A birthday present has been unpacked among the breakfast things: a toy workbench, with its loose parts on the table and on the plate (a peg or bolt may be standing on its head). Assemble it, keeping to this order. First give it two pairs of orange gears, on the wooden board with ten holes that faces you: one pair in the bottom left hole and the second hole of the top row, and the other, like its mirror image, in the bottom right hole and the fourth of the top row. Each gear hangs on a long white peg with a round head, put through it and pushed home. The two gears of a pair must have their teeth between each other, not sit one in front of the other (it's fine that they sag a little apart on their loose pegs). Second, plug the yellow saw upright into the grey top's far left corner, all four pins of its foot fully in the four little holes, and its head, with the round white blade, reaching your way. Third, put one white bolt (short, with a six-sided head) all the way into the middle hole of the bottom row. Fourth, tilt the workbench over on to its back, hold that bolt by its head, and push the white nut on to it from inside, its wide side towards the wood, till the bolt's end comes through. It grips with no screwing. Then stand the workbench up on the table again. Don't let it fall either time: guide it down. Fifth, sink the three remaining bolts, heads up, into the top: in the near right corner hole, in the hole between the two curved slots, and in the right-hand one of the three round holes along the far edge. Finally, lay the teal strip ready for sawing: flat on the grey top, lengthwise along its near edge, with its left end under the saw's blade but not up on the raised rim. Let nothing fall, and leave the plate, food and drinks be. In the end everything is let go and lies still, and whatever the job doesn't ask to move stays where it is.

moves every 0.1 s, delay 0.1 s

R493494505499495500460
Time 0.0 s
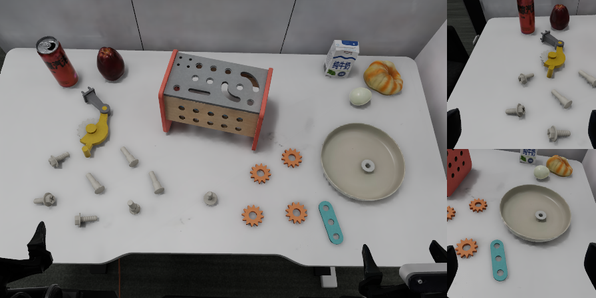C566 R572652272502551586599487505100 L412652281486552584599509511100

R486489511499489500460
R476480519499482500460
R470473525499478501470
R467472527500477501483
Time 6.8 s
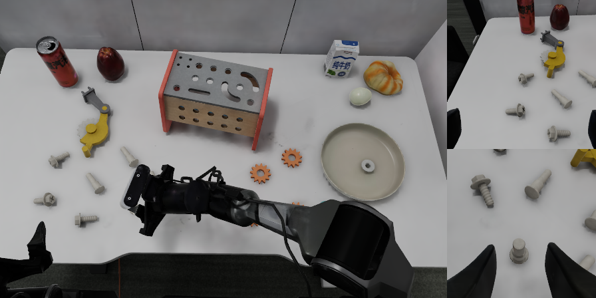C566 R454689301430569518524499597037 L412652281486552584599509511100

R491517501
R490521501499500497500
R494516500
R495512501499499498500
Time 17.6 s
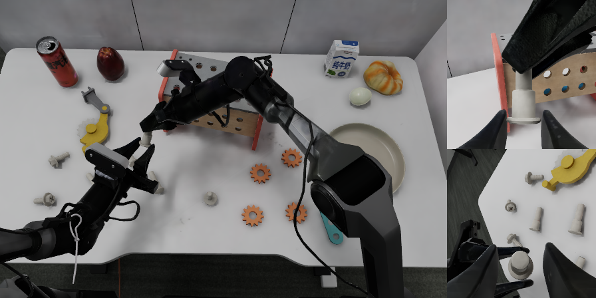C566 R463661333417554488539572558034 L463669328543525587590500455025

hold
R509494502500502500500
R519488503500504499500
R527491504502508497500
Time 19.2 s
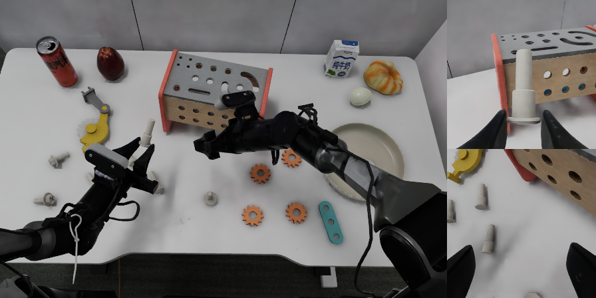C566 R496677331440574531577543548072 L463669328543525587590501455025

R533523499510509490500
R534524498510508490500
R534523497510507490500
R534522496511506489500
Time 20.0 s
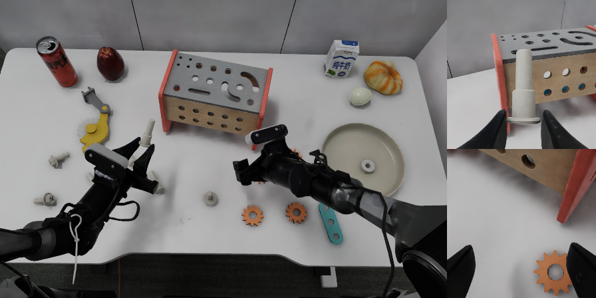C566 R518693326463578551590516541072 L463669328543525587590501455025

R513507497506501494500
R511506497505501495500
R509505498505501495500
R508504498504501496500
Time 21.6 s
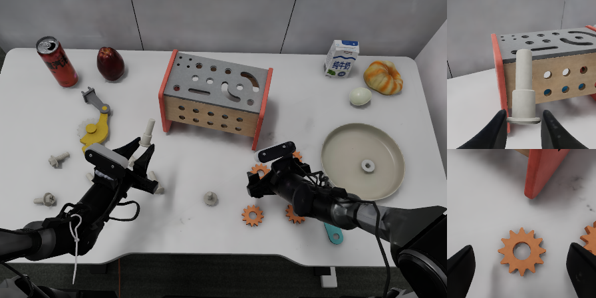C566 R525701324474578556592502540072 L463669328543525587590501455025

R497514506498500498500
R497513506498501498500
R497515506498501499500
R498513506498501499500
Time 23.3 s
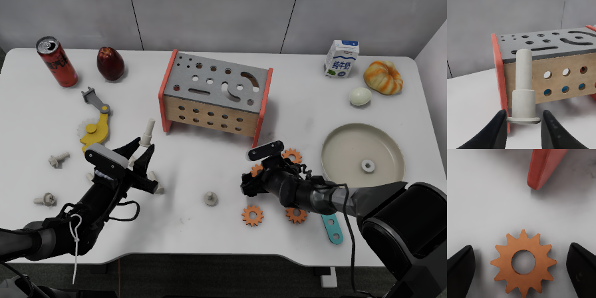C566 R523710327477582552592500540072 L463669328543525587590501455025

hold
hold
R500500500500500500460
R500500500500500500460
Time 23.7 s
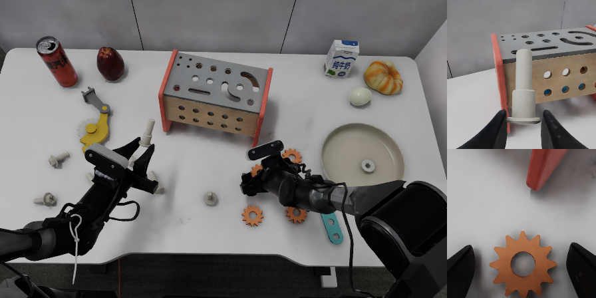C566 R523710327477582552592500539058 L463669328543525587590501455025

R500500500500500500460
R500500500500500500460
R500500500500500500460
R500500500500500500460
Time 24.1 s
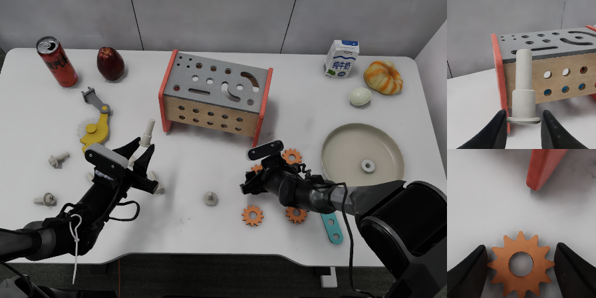C566 R523710327477582552592500539051 L463669328543525587590501455025

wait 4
R501484496503500503490 L497488490503501498490
R502468492505499505490 L493475480507503495490
R494459493502501510490 L503488474503507498490
R484458496497502514490 L515507474497512502490
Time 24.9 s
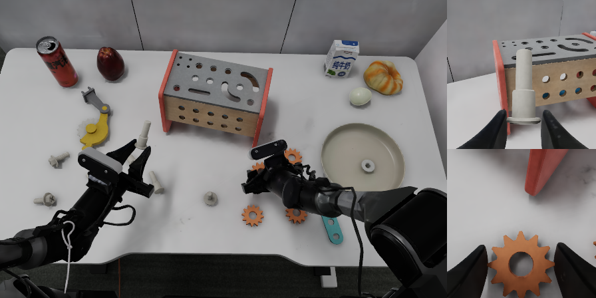C566 R523703327474579556592503539051 L462665323545520587589500454025

R484471496494501512490 L517514480495511504490
R481474500492502513490 L523520485493512504490
R478474504491503514490 L528526489492513504490
R480477504492502512490 L526524492492512503490
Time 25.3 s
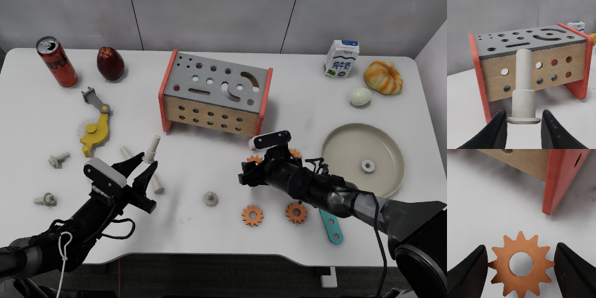C566 R517694328464578552592519535051 L468672318555528579582501443025

R479473505490503513490 L524509497500511501490
R478469506489503514490 L523495500507511499490
R483474504491502511490 L517490502509508499490
R482472503492501511490 L511491503507505499490
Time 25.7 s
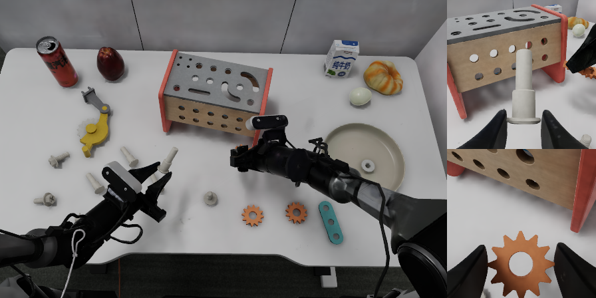C566 R510685331455576546589536528051 L474675316563528572575502434025

R479468503491500513490 L506494503504502499490
R480470503492500513490 L503495503
R477468500491499513490 L503496503
R474468497490497513490 L503496503
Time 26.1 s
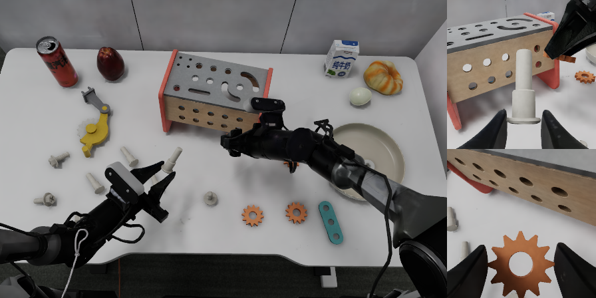C566 R504676334445573542584549524051 L475674316564526572574503433025

R473468496490496512490 L502497503
R472470492490494511490 L501498502
R470471489490492510490
R470472486490491510490
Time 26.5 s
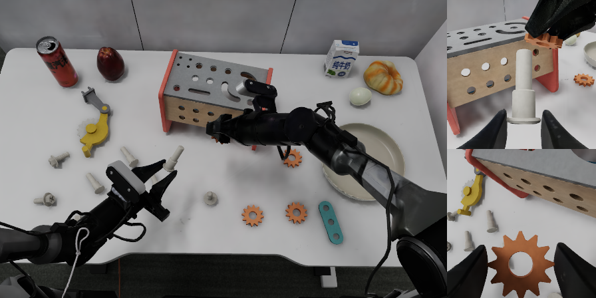C566 R496665334434568533575562523051 L476673316565525572574503432025

R478481487492493507490
R480485485493493505490
R479488483494492504490
R478487481494492503490
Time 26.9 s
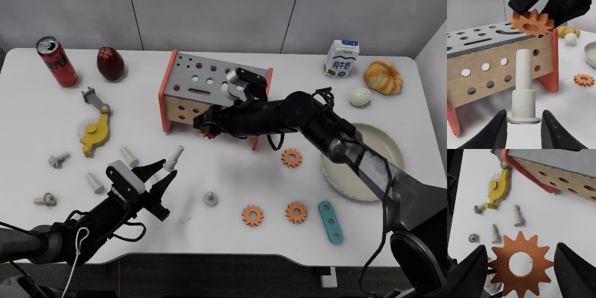C566 R490659333428565526570568523051 L476673316565525572574503432025

R481489482494492503490
R486492485495494502490
R489499486496495501490
R490503487497495500490
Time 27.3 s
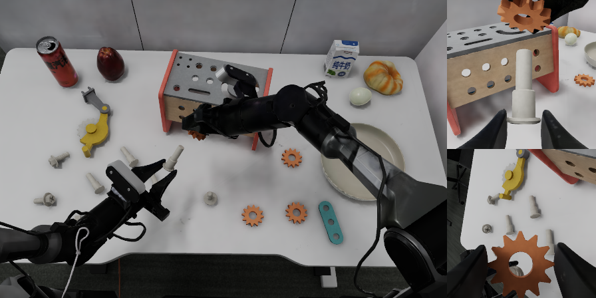C566 R486656330425564519567571524051 L476673316565525572574503433025

R490504487497495500490
R491504487497496500490
R491504487498496500490
R491504487498496500490
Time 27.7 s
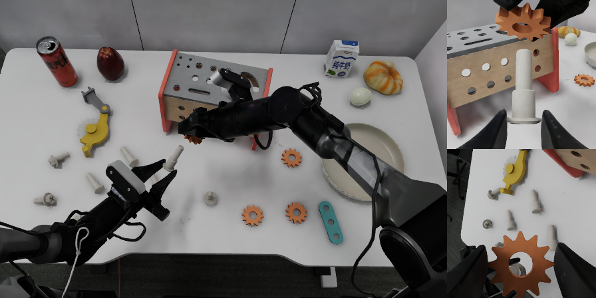C566 R484658329425564517566571524051 L476673316565525572574503433025

R493504488498496499490
R495503490498496499490
R496502491498497500490
R497500492498497500490
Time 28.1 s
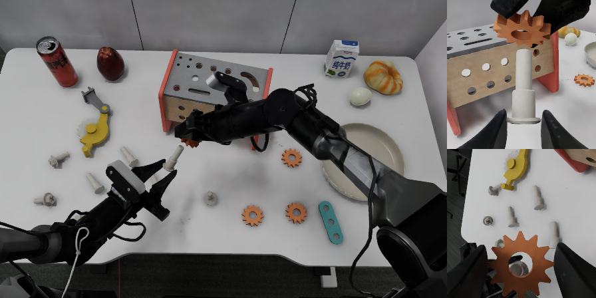C566 R482659328425565515566571524051 L476673316565525572574503433025

R497500493
R497500493
R497499494
R498499496
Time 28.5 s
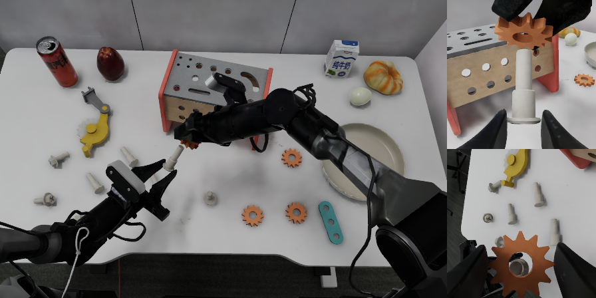C566 R482659327425565513566571524051 L476673316565525572574503433025

R499499498
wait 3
R499500499
R498500498
R496502497500499500490
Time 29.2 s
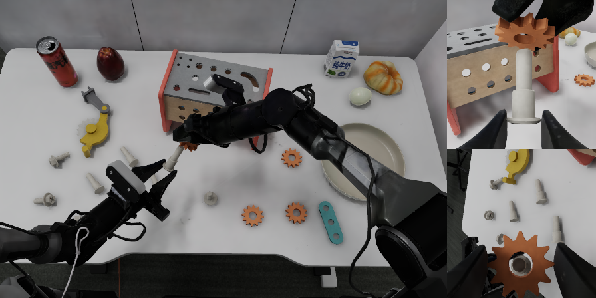C566 R481659326425565512566571525051 L476673316565525572574503433025

R496505496
R496506497499499499490
R496507496
R497508496499499498490
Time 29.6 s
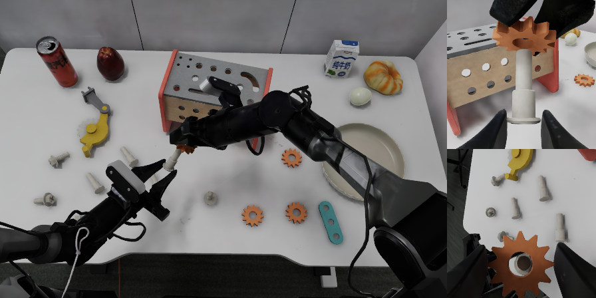C566 R480660324425565510565572525051 L476673316565525572574503433025

R497507497
R498508497499499498490
R497509496
R497508496499499498490
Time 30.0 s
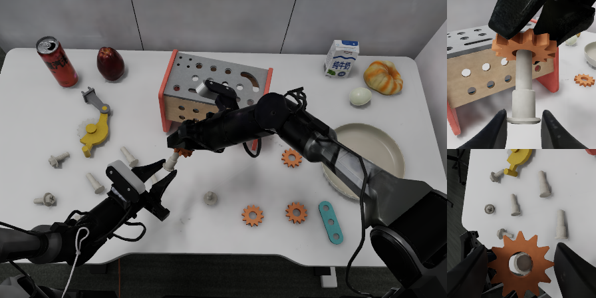C566 R478661323425566509565571525051 L476673316565525572574503433025

R497508497
R497508496499499498490
R498508497
R499506498
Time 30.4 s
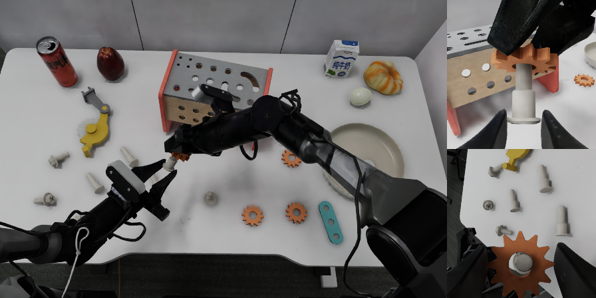C566 R477663321426566507566571525051 L476673316565525572574503433025

R500504500
R501503500
R501503500
R501503500
R501503501
R501503501
R501502501
R501502501
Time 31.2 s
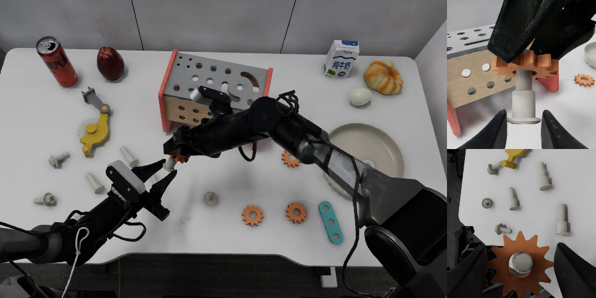C566 R477664321426567506566571526051 L476673316565525572574503432025

R501502501
R501502501
hold
hold
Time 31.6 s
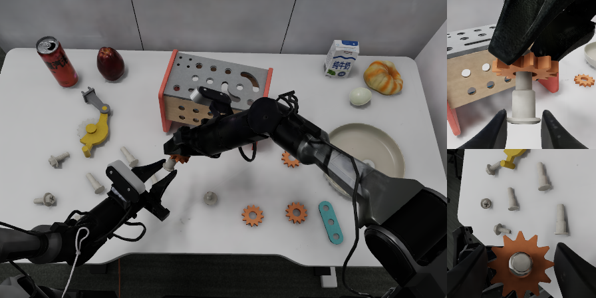C566 R477664321426567507566570525051 L476673316565525572574503432025

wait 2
R499501500
R498502500500499500490
R497504499499498500490
R495505497
R495503496499498500490
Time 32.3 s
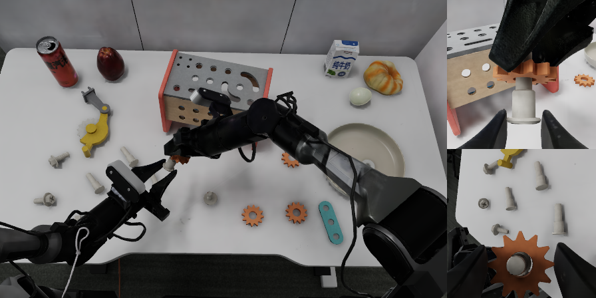C566 R477666321427568506567570525051 L476673316565525572574503432025

R494503495499498500490
R494503495499498500490
R494502495
R494503495499498500490
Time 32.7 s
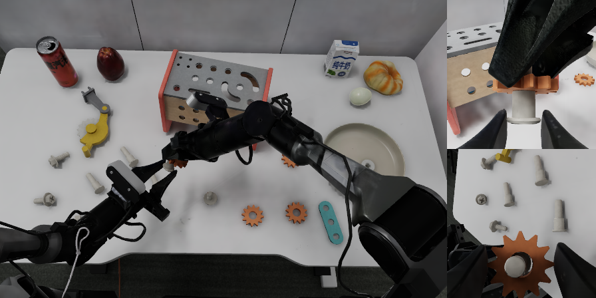C566 R476668320427568504567570525051 L476673316565526572574503432025

R493504494
R492505493498497499490
R493504493498497499490 L501498500
R500500500500500500490 L501497500
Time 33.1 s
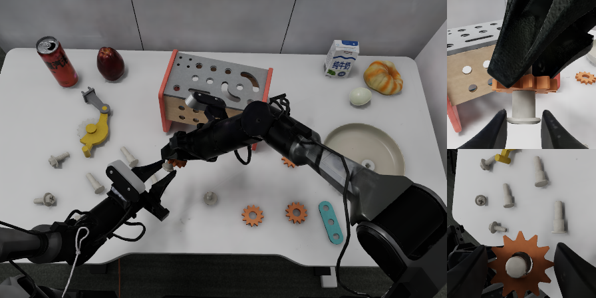C566 R475668321427569505567570526051 L475674316564527572574503433025

R500500500 L501497500
L502497500
L502497500
R503496501 L501497500
R506491503501501501490 L501497500
R505491503 L501498499
R504493502 L501498500
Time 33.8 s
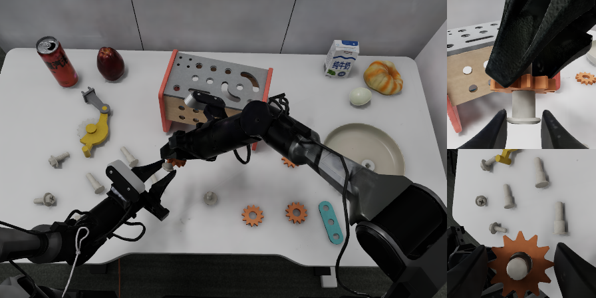C566 R475667321427568505567570526051 L475673317564525572574503433025

R503495502
R503496501
R503496501
R503496501
R502496501 L499502500
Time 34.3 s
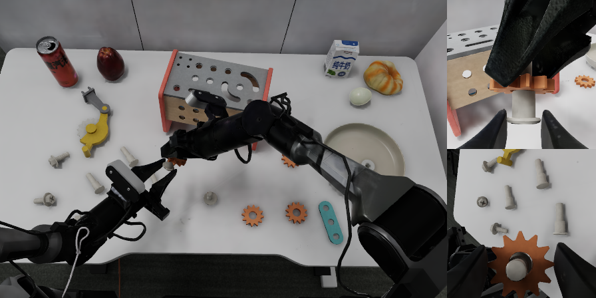C566 R475667321427568506567570526051 L476672317565524572574504433025

R502498501 L499503499
R502498500 L499503499
R501499501 L499503499
L499503499
L499502499
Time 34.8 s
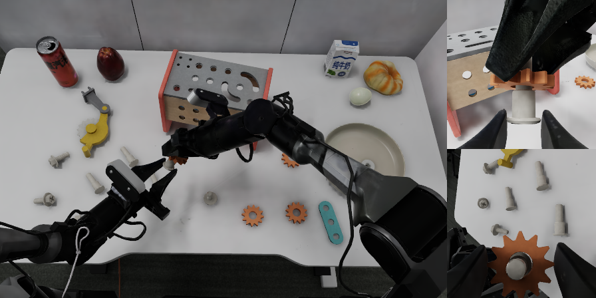C566 R476666321427568506567570526051 L476672317565525572574504433025

L499502499
L499502499
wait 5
R499500497
R498500495
R496502494500499500490
R495504492499498500490
R495504493
R494506492499497499490
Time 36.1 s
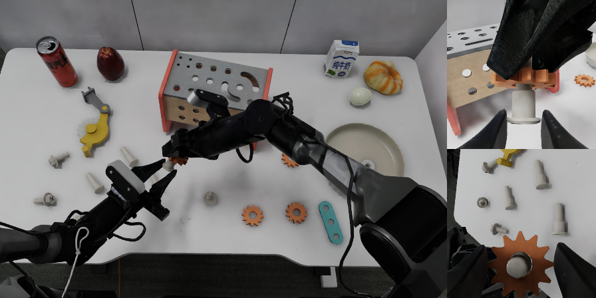C566 R476666321427568506567570526051 L476673316565525572574503433025

R493508491499497499490
R493509491498497499490
R495507494
R496505495
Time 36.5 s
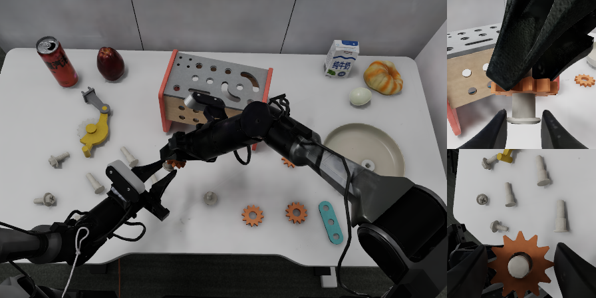C566 R475667320427569504567570526051 L476673316565525572574503433025

R497504497
R497504497
R497504497
R497503497
R498502498
R499501499
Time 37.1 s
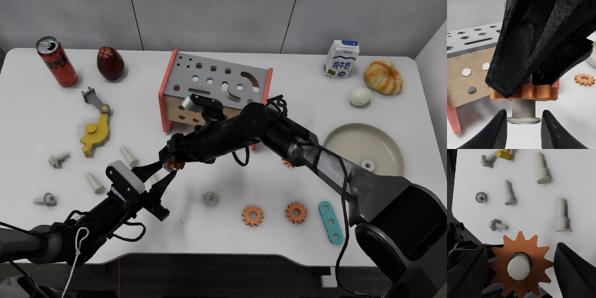C566 R474668319428569503567569526051 L476673316565525572574504433025

hold
hold
hold
R500500500500500500520
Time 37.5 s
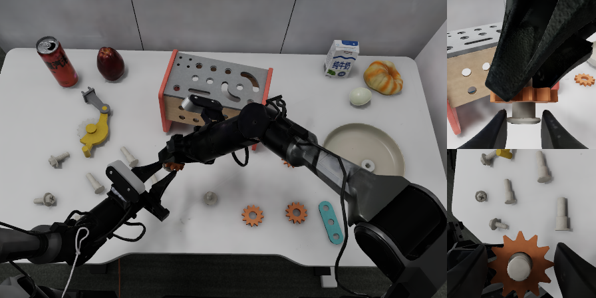C566 R474669319428569503567569526051 L476673316565525572574504433025

R500499500501500500520
R500499500500500500517
hold
hold
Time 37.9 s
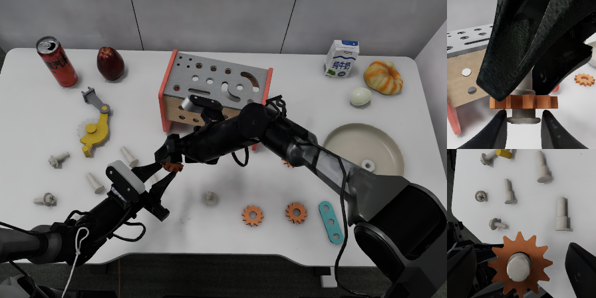C566 R474669319428569503567569526070 L476673316565525572574504433025

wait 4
R508489506502503502500
R517478513504506503500
R517478512504506503500
R519476521505506503500
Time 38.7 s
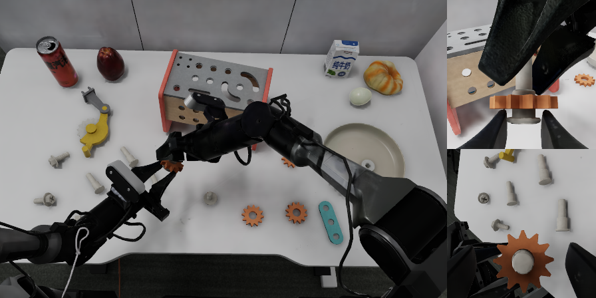C566 R477664320426567506566570527070 L476673316565525572574504433025

R519477527506506503500
R519478530507506503500
R513481536509504502500 L502504504497499501490
R508486541510501501500 L503508508494498502490
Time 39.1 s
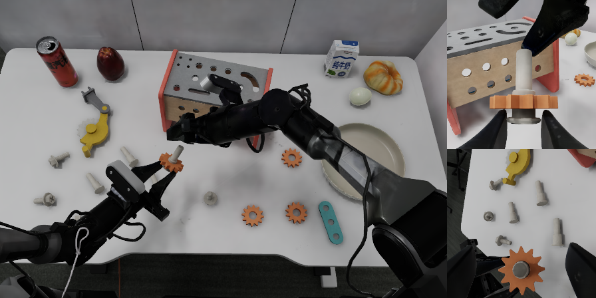C566 R481658329425564515565571527070 L476673316565525572574504433025

R505491546510500500500 L504511512491497503490
R504499535507499499500 L502511510492498502490
R503503535507499498500 L502514511489497502490
R502504538508498498500 L502516513487496503490
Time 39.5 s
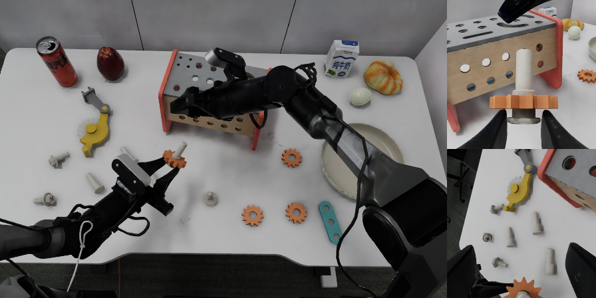C566 R482655341424562520565569533070 L477675320563532571575501434025

R502505544509498498500 L503518515485495503490
R503505535507499499500 L501515512488496503490
R502507535508499499460 L500515511488495503490
R500508538509498498460 L499515511487495503490
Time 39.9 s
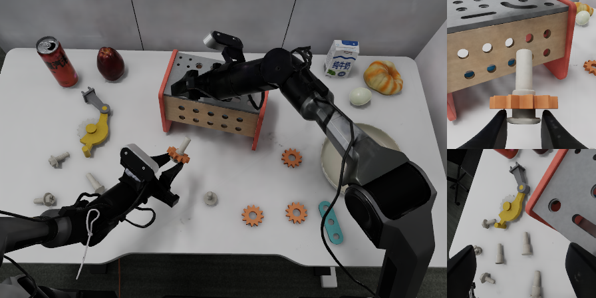C566 R481657353424561523565565539056 L478679323559542569577496436025

R500510544510498498460 L499516513485494503490
R502509534508499498464 L498513510487494502490
R502512533508498498477 L498512509487494503490
R500514535510497498495 L497512509486494503490
